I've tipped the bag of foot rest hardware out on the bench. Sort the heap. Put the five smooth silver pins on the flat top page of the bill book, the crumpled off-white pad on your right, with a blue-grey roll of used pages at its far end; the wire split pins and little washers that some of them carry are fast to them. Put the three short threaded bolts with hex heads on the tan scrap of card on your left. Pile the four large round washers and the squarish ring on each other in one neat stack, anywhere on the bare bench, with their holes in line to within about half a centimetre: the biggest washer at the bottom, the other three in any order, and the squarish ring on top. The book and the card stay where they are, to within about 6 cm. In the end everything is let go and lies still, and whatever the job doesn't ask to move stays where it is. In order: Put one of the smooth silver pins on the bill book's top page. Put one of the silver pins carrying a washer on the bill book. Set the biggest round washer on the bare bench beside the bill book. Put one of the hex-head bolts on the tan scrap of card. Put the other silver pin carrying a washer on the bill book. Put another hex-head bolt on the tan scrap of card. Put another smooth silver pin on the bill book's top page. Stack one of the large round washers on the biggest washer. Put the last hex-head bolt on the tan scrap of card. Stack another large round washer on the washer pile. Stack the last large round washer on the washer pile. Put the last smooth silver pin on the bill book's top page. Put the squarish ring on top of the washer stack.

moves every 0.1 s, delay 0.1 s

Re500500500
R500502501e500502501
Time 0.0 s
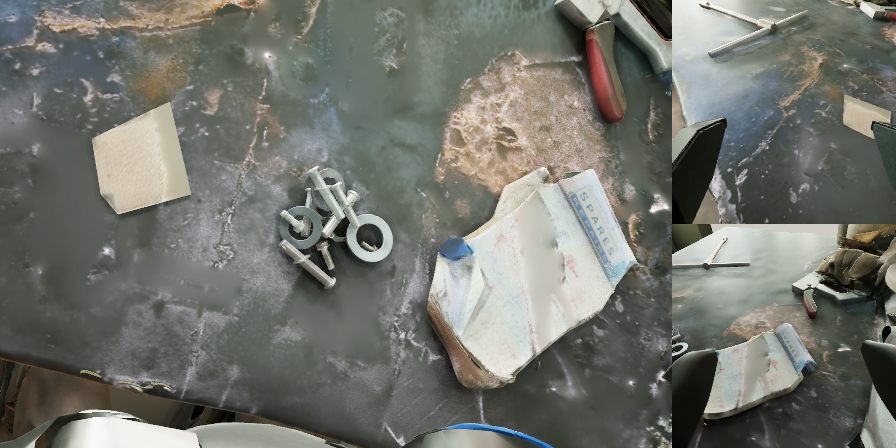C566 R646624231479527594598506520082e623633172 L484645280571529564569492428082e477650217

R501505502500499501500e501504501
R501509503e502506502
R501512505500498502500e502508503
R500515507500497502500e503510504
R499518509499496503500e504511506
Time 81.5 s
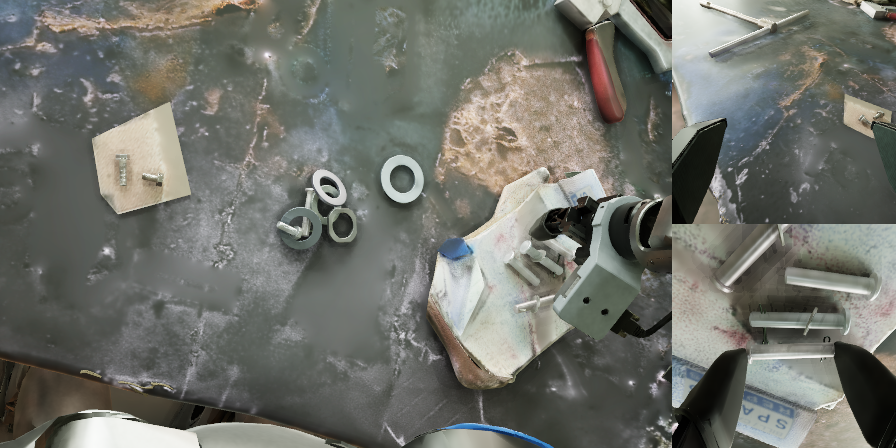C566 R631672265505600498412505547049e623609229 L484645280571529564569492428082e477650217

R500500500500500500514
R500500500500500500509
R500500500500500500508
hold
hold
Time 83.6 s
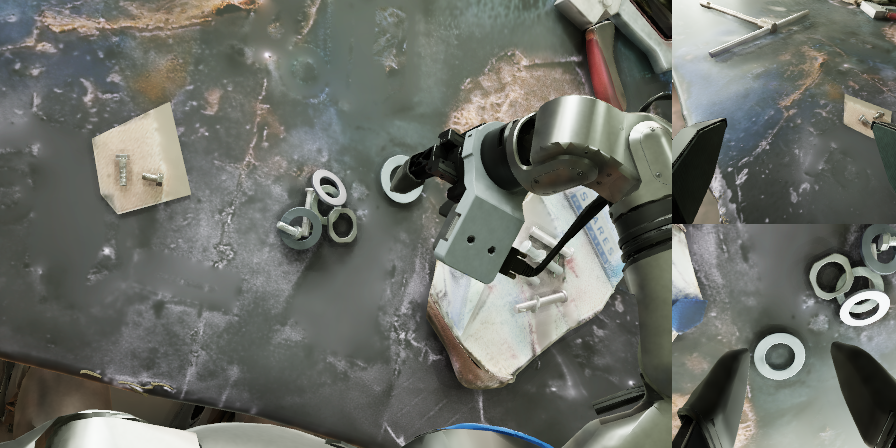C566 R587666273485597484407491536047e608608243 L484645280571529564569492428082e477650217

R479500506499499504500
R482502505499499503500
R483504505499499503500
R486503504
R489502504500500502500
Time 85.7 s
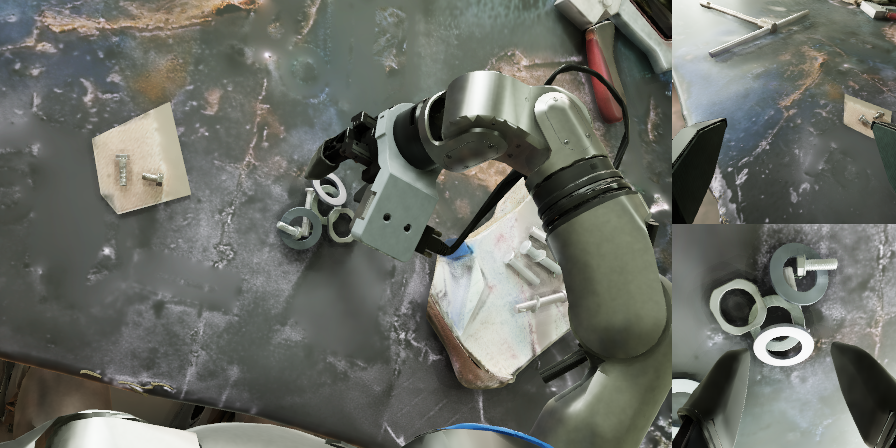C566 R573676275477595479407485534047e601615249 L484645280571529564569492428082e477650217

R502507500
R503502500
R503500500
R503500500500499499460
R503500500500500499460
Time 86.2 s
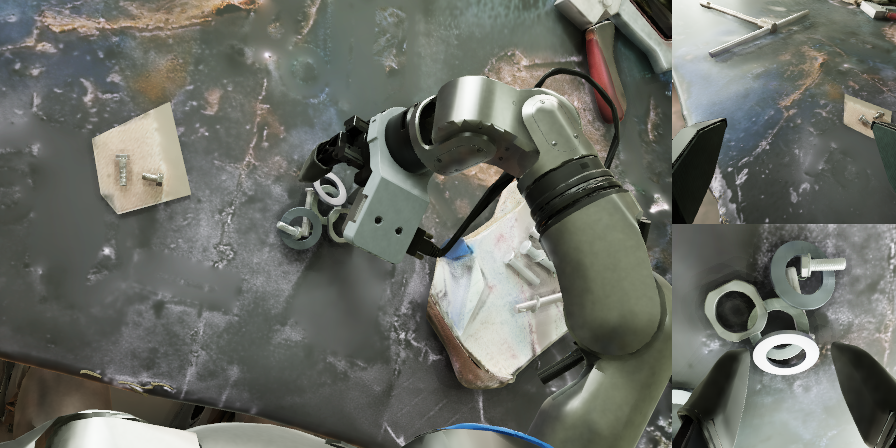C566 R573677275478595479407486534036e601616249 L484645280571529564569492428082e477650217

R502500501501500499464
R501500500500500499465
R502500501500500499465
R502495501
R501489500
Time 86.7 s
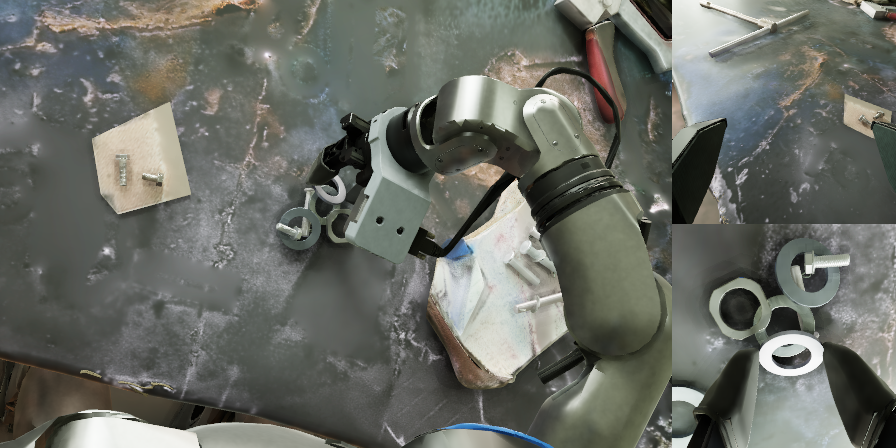C566 R573677275479596480407487534036e601615249 L484645280571529564569492428082e477650217

R499481499
R499475499
R498482499
R498490500
R499497500
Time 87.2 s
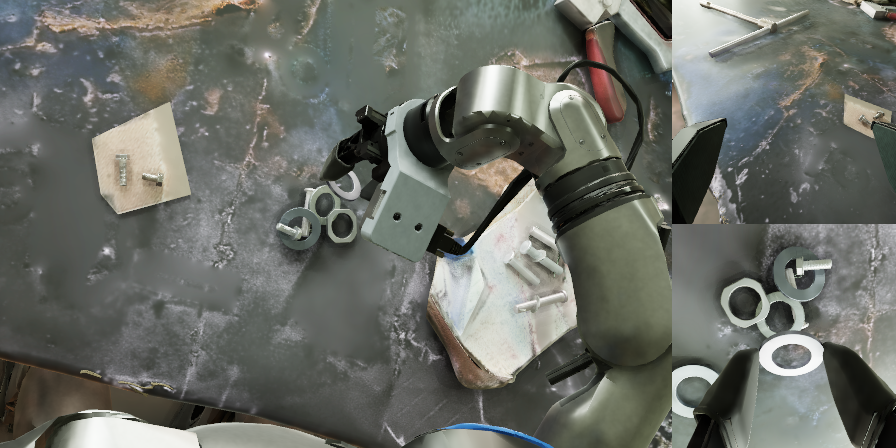C566 R574670275480596479407487534036e601612248 L484645280571529564569492428082e477650217

R499498501
hold
R499499500
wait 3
R505500501504494498490
R511500501507487496490
R518500502510482494490
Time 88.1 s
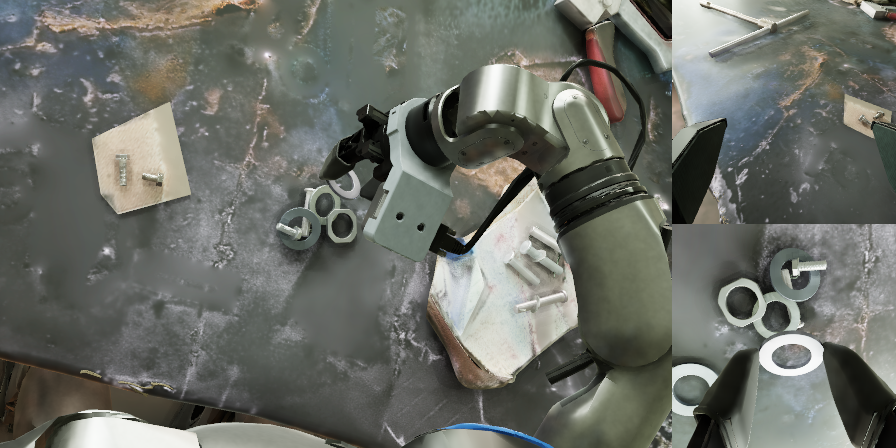C566 R574669275481596481405486528036e601612248 L484645280571529564569492428082e477650217

R519500503510481494490
R519500503511481494490
R519501503511481494490
R520502503511481494490
R519502502511480495490
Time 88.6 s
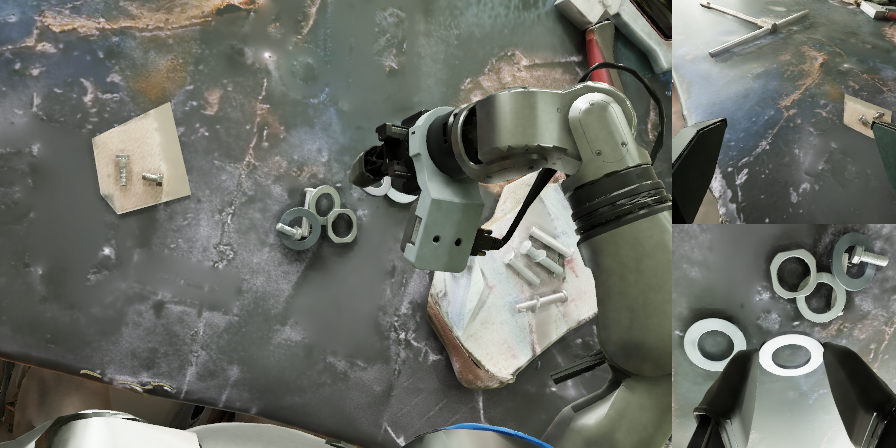C566 R581669278489599493401489500036e605612246 L484645280571529564569492428082e477650217

R518503502512480495490
R518503503512480496490
R516504504512480497490
R515505504513480497490
R513506504513480498490
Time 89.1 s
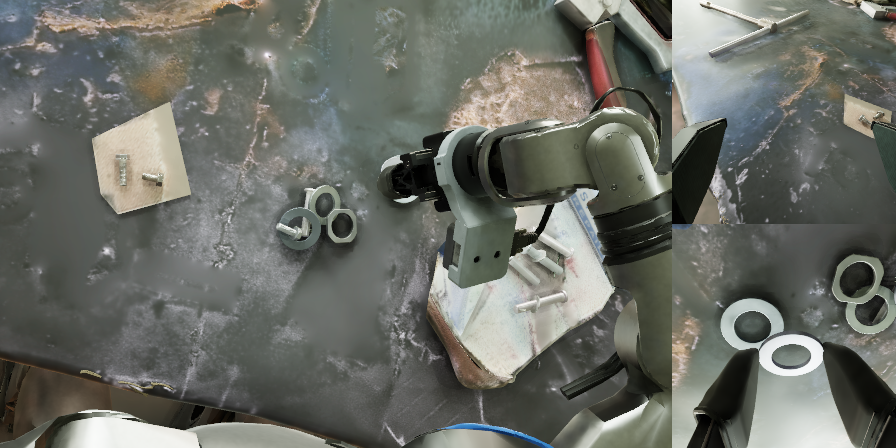C566 R589671279491599506404493472036e613616244 L484645280571529564569492428082e477650217

R510506505513481499490
R506503506511486499490
R504501506509490499490
R502502505507492499490
R503505503505493499490e505499495
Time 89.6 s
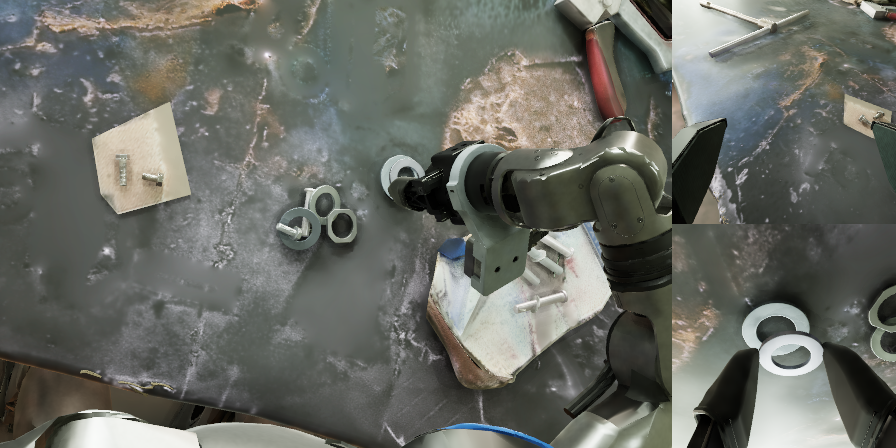C566 R591674280488598515411496454036e619623241 L484645280571529564569492428082e477650217

R503505503505494499490e505495494
R504507504505495498490
R502509502504494499490
R502506502504495499490
R501501503504497500490
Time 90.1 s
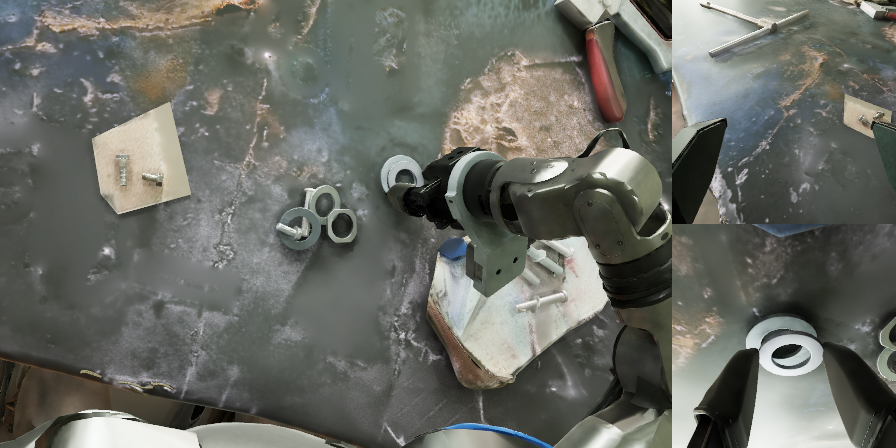C566 R592676280487597518415498448036e620623240 L484645280571529564569492428082e477650217

R500500503e500495499
R500500503e499495499
R501501502
R500502502
R499500502
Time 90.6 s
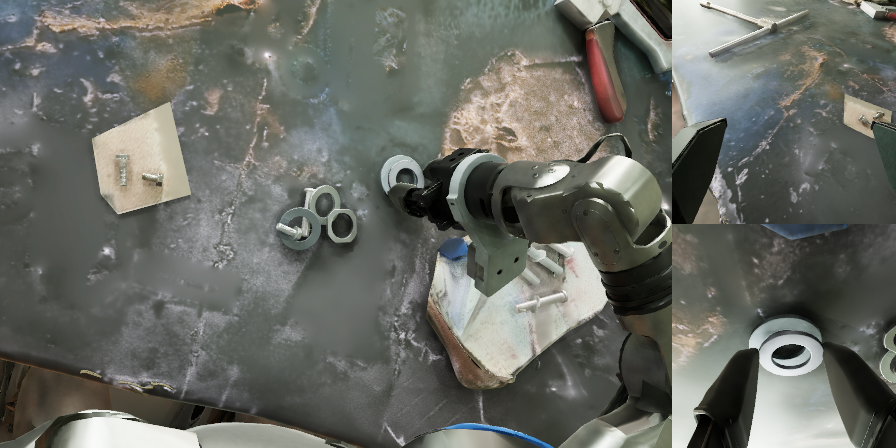C566 R592676281486597520415499447036e621623239 L484645280571529564569492428082e477650217

hold
hold
hold
hold
hold
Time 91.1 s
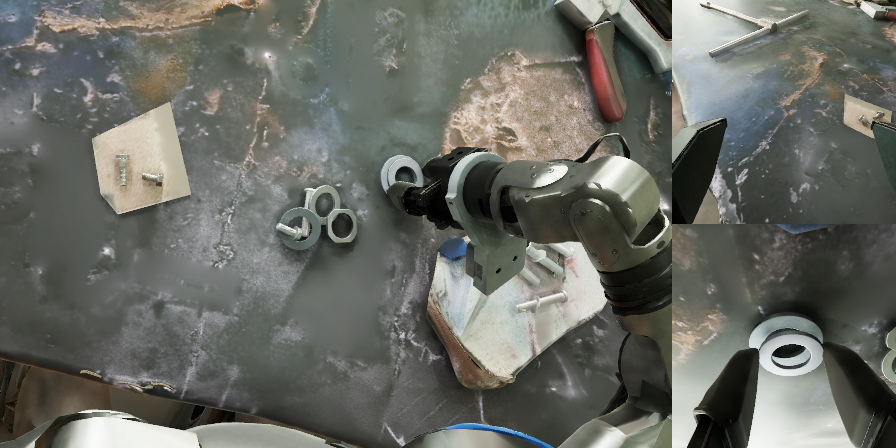C566 R592676281487597520416500446036e621623239 L484645280571529564569492428082e477650217

R501500500
R502500500
R502501500
R502502501
R502502500499501500514e499495499
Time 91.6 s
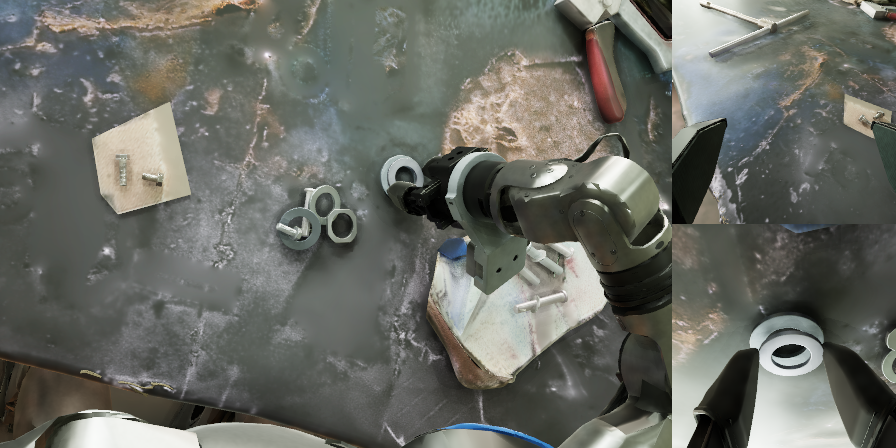C566 R592676281487597521416500446036e621622239 L484645280571529564569492428082e477650217

R502502500499501500509e499495499
R502501499499501500508
R502502499
hold
hold
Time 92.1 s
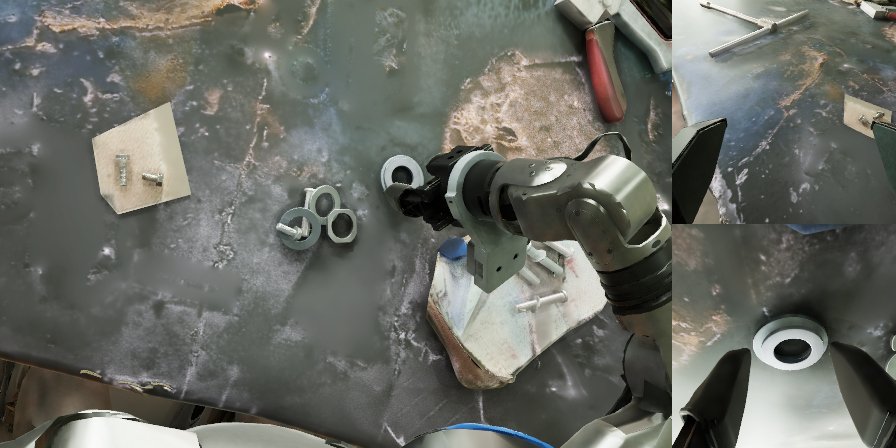C566 R592677281487597520416500446045e620620239 L484645280571529564569492428082e477650217

R496488498500497498500
R492476496500493496500
R483473491498487493470
R476478487497483491470
R470487484497481490481e476474508
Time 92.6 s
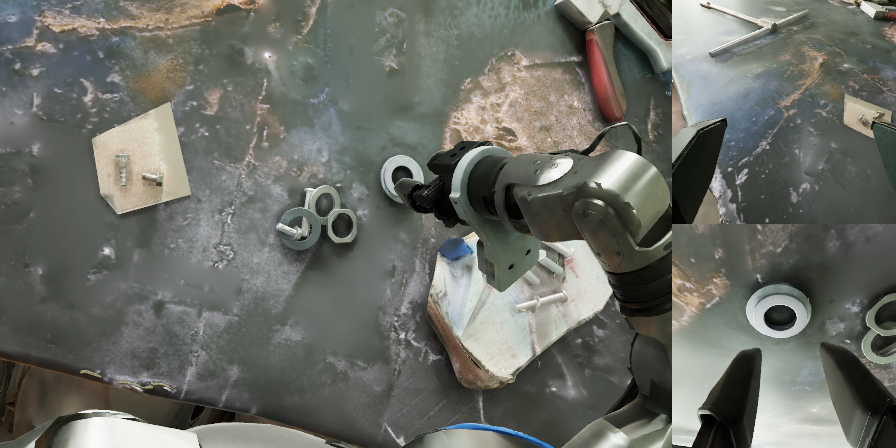C566 R587668280492598520424507435018e616615240 L484645280571529564569492428082e477650217

R469494483498481490500e474475506
R468502483499481490500
R467506482498481490500
R479503489499488494500
R482502490500490494500
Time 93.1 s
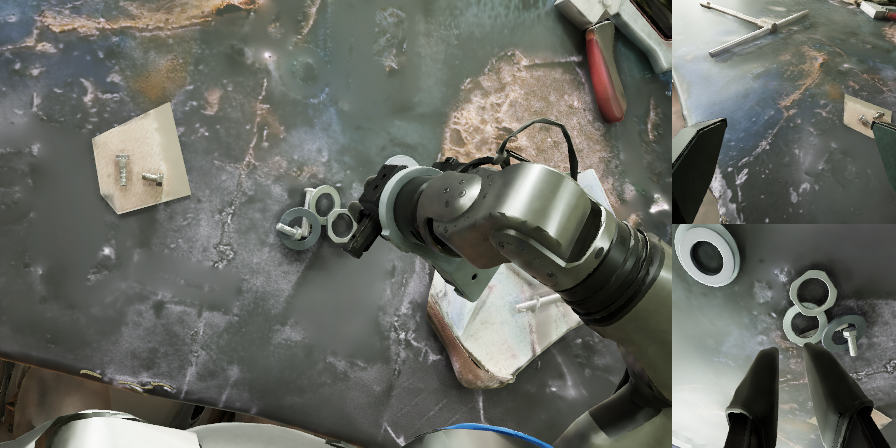C566 R572666274500598519448516416015e604607244 L484645280571529564569492428082e477650217

R484501492501491494500e480487499
R481501490501489493500e476485499
R489503494500493496500
R491506494499495498500
R492506496500496498500
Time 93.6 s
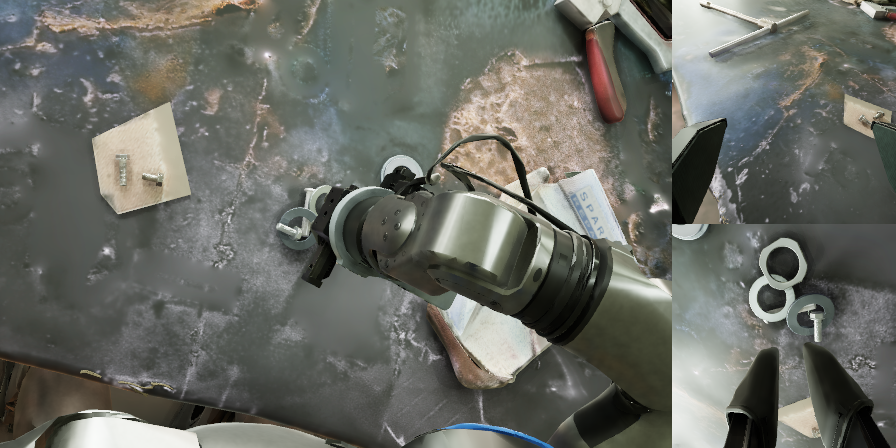C566 R566666271504598521460521411015e596603244 L484645280571529564569492428082e477650217

R491506496501495497500
R493505497500496497500
R495504497500497498500e490495498
R496503498500498498500e491495498
R496504498501498498500
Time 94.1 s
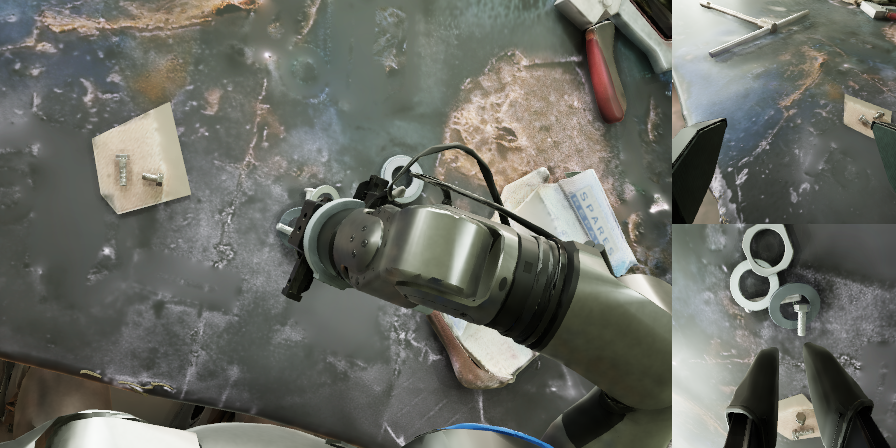C566 R562667270506597524467525409015e593602244 L484645280571529564569492428082e477650217

R496506497500498498500
R497504498
R499503499
hold
hold
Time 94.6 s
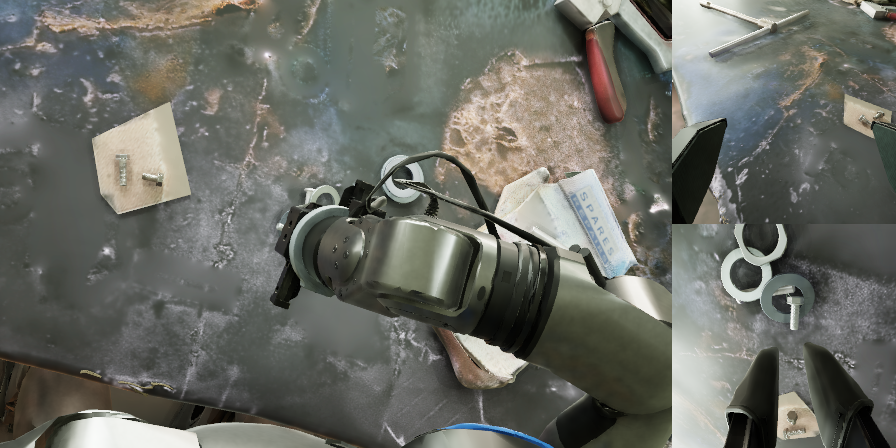C566 R560668269507597524470525408015e591601244 L484645280571529564569492428082e477650217

hold
hold
hold
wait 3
R500511501
R500521502
